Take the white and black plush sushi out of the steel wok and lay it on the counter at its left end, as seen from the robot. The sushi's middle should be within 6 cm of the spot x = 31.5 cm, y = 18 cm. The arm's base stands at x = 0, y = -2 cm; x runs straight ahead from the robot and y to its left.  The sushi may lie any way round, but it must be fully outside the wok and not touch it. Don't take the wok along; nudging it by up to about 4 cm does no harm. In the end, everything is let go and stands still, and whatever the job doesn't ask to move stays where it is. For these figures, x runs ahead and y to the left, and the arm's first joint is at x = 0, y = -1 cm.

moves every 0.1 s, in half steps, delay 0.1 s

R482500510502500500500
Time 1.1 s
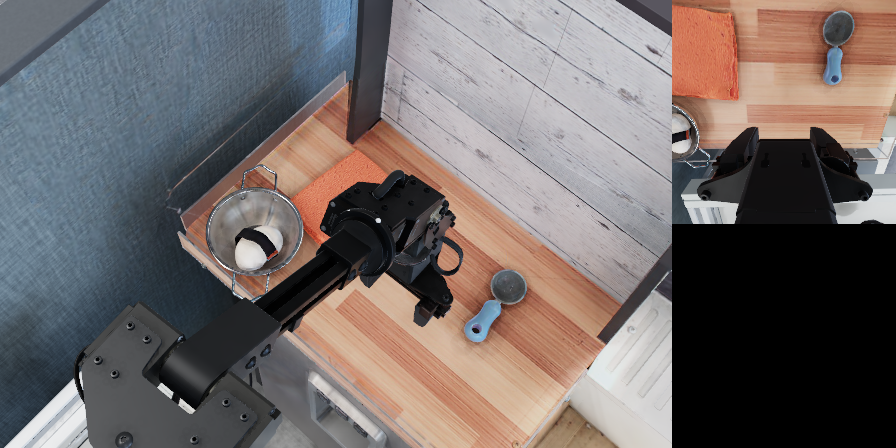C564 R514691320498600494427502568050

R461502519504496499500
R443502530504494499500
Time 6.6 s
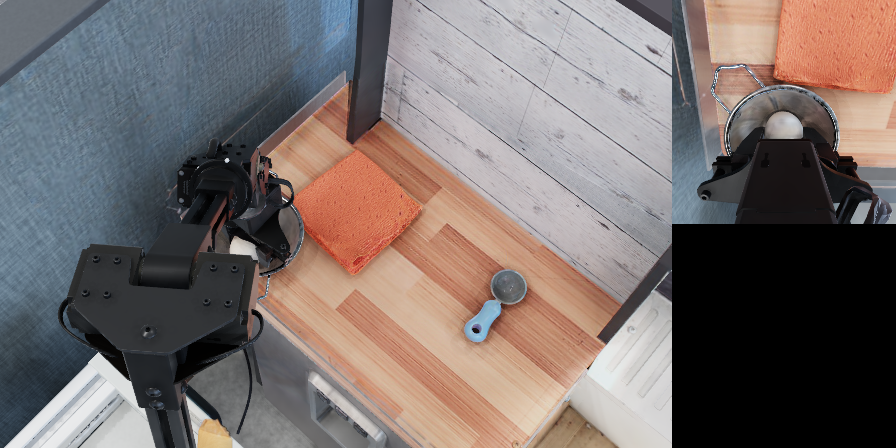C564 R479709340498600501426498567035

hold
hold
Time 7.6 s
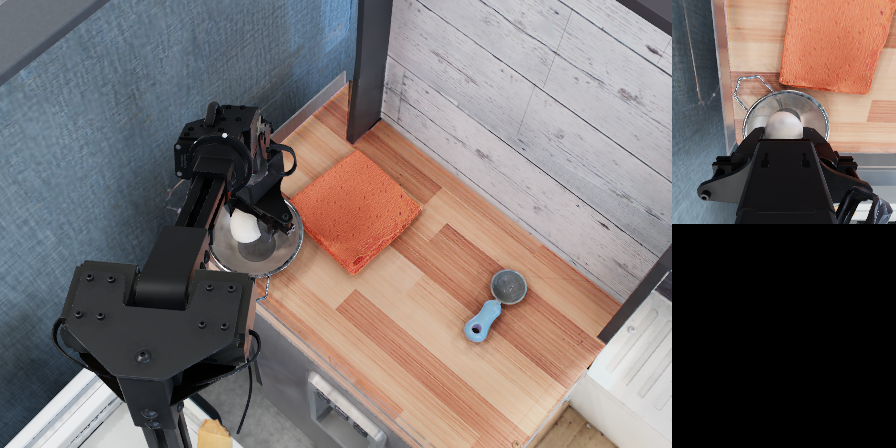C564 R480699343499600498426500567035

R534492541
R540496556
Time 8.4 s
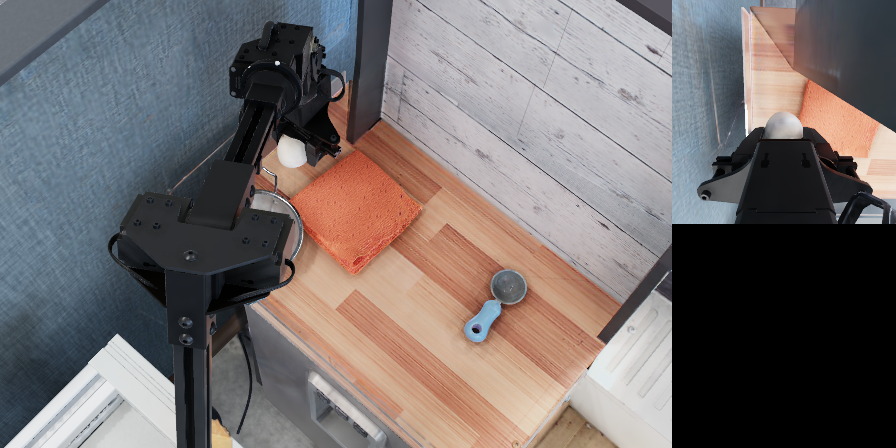C564 R491699364499600499426500567035

R512530507
R512524506
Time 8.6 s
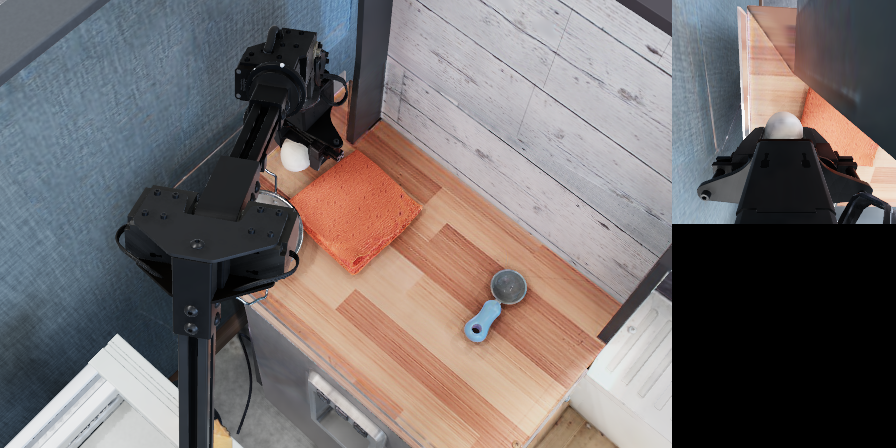C564 R491702364499600498425501567035

R511514504
R511510502
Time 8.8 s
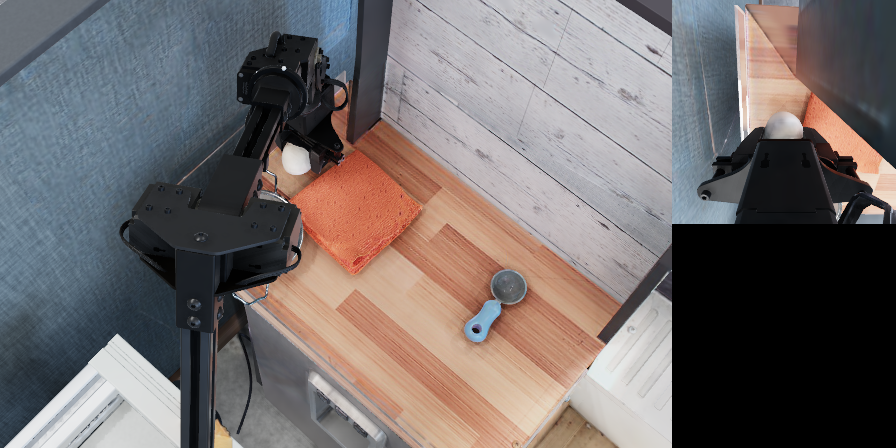C564 R491705365499600498425501567035

R511512504
R511512504
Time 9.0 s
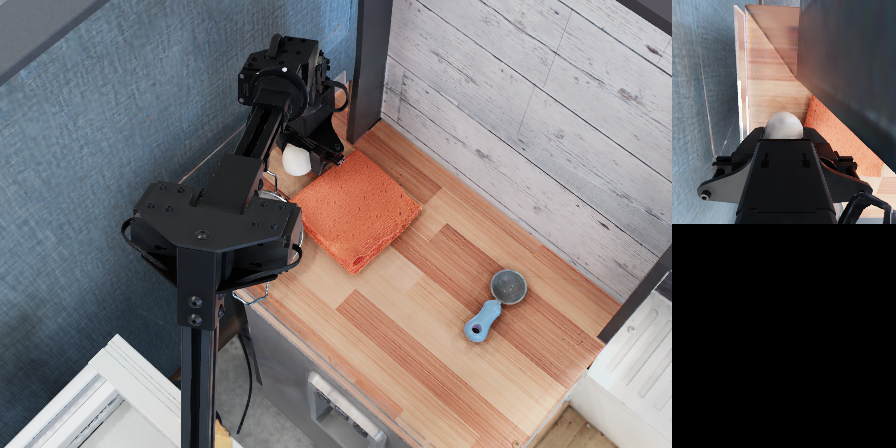C564 R491706365499600499425500567035

R511514502
R511508502
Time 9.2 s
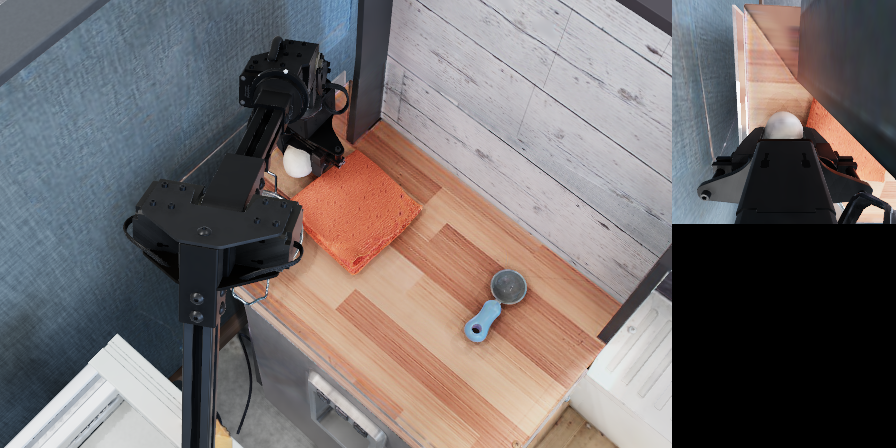C564 R491707365499600499425500567035

R510508500
R510508500
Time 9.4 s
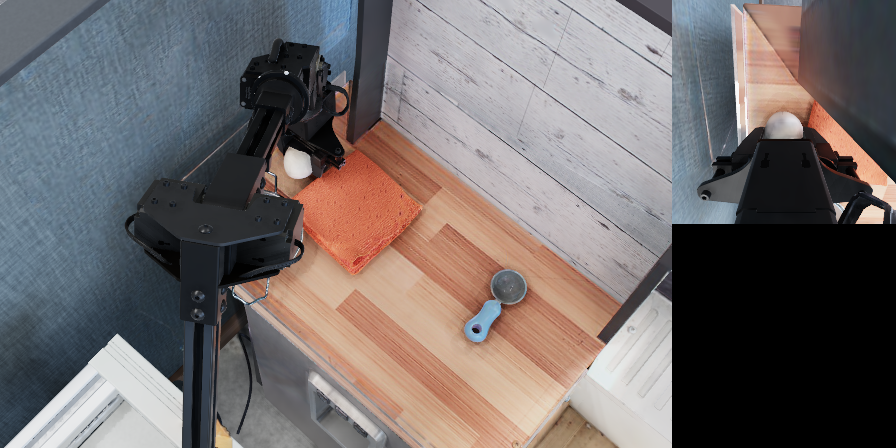C564 R491708366499600499425500567035

R510506498
R510504498
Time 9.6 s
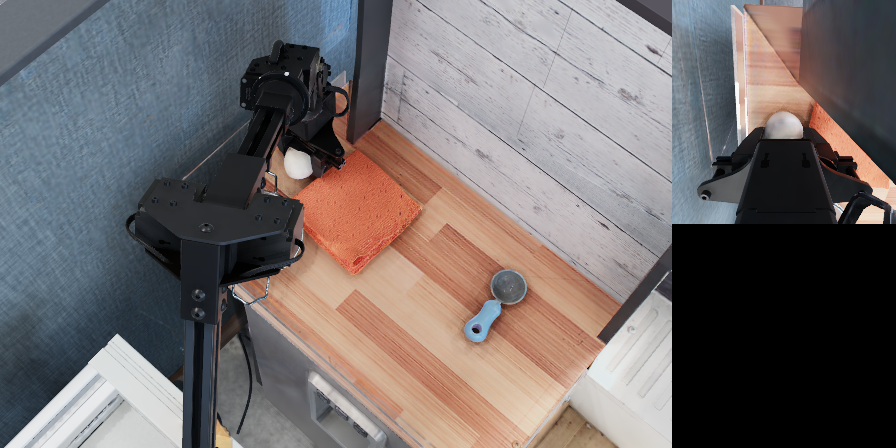C564 R491709366499600499425500567035

R510500500
R510500500
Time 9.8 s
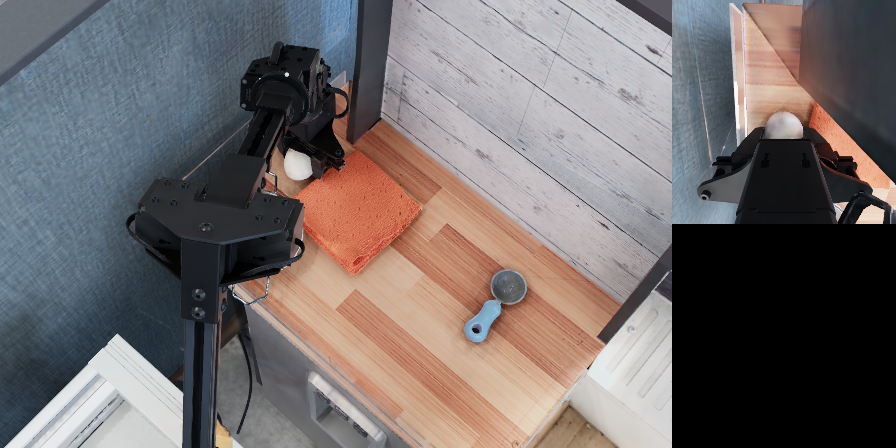C564 R491709366499600499425500567035

R510500500
R510500500
R506500501
hold
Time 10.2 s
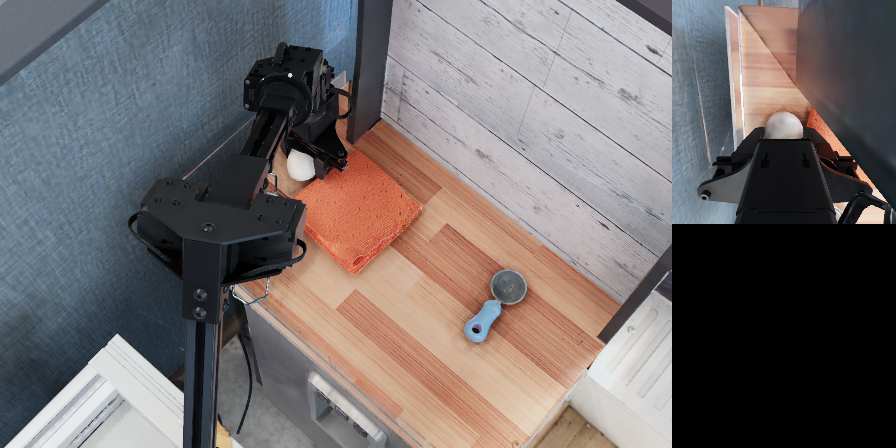C564 R492709365499600499426500567035

hold
hold
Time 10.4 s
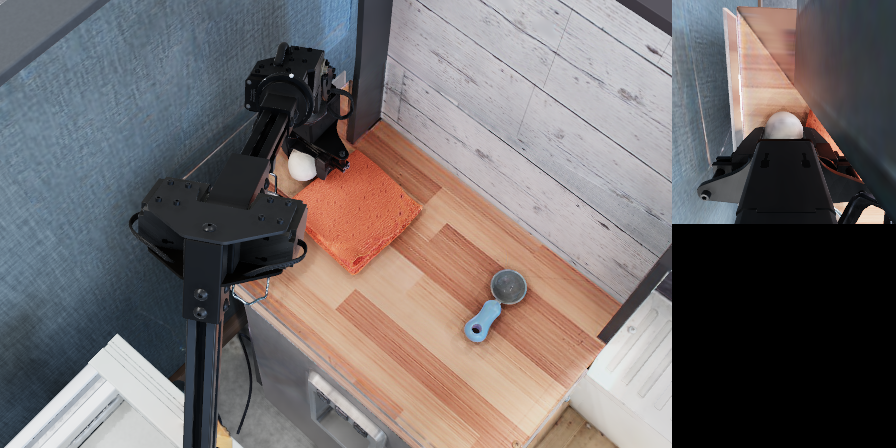C564 R492709365499600499426500567035

hold
R502500500502500500515
R500500500502500500515
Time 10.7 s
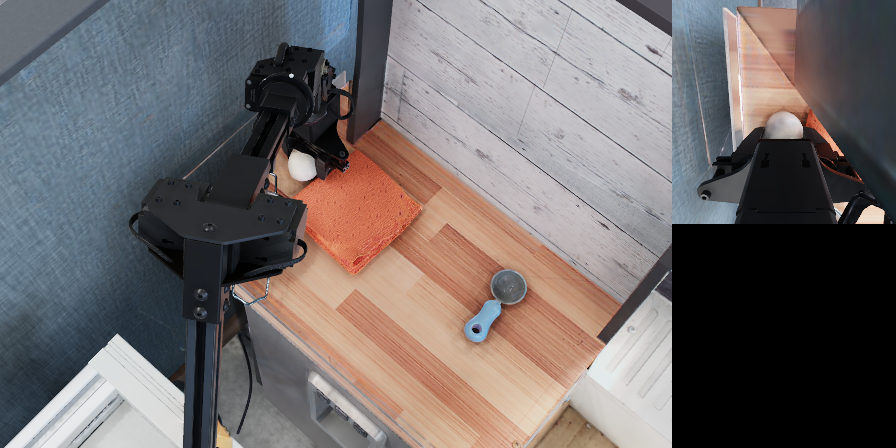C564 R493709366499600500426500567036

R500500498500500500511
hold
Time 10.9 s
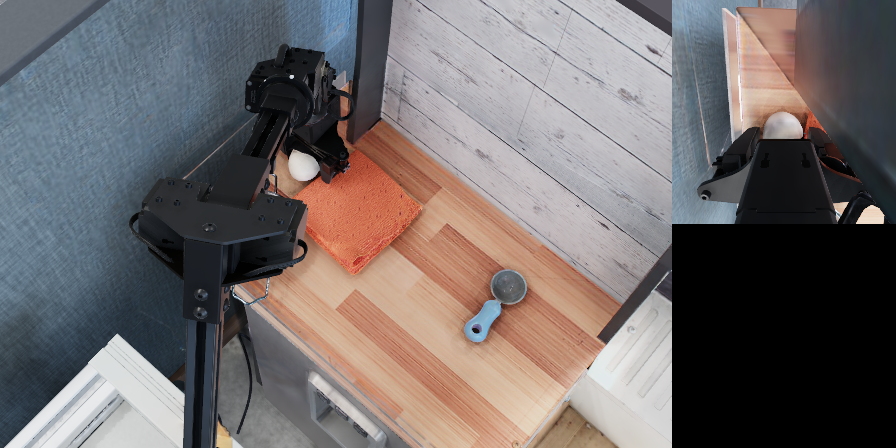C564 R493709366500600500426500567047

hold
hold
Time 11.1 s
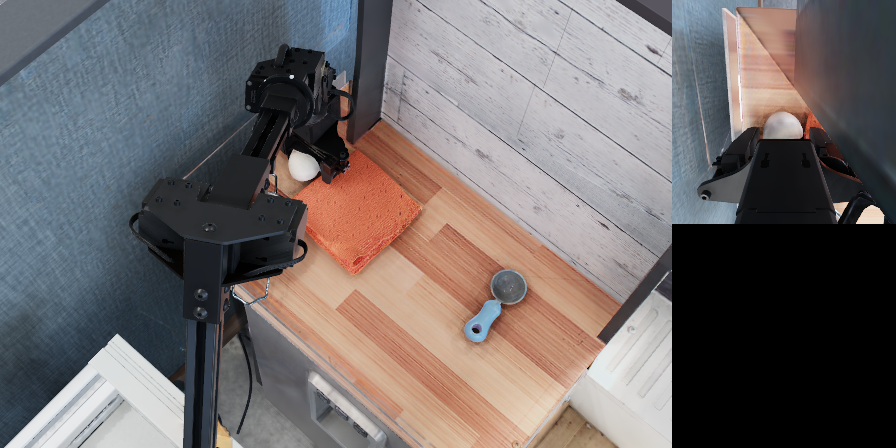C564 R493709366500600500426500567048

hold
R500478502
R501456504
R501432504
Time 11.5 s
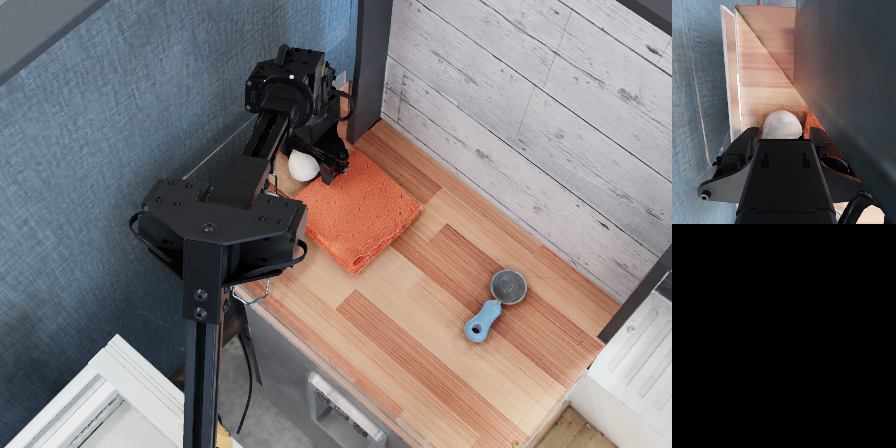C564 R492708365499600498426501567048

R502416508
R502418510
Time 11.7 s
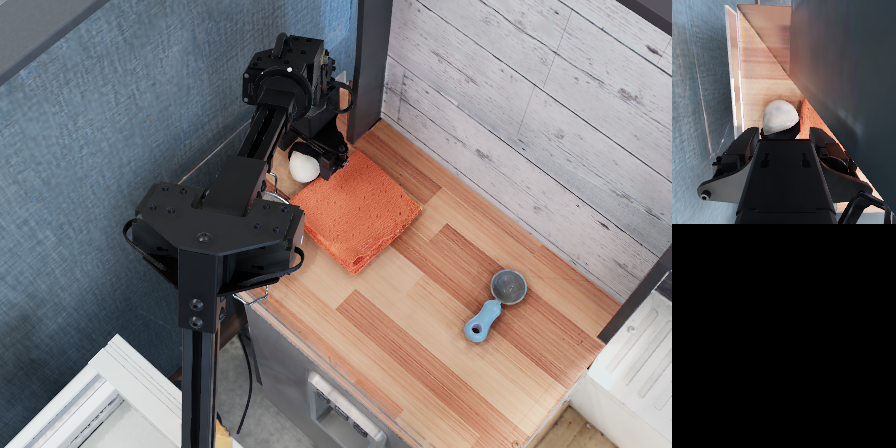C564 R492705364499600497426501567048

R502426510
R501454506
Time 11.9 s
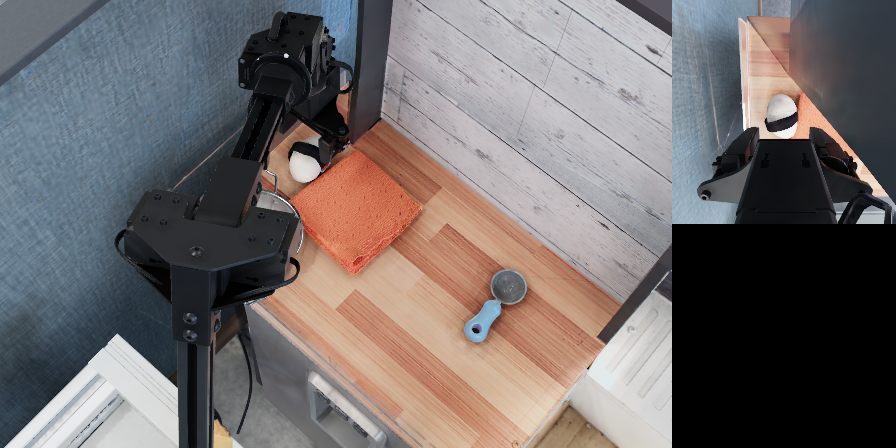C564 R492697364499600498426501567048

R501478506
R501490504
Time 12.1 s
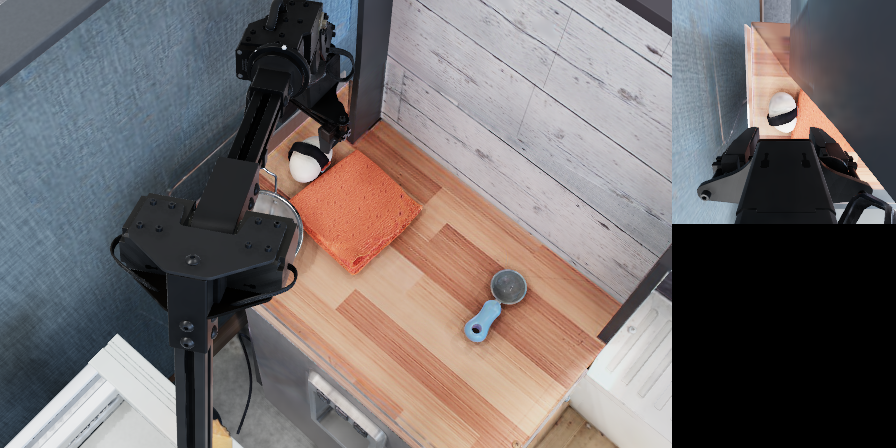C564 R492692365499600499426500567048

R501492504
R501492504
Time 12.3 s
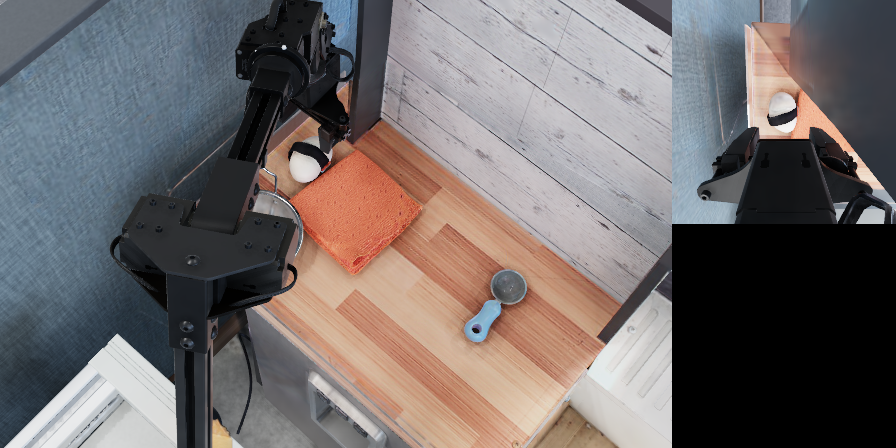C564 R492692365499600499426500567048

R501494504
R500496502
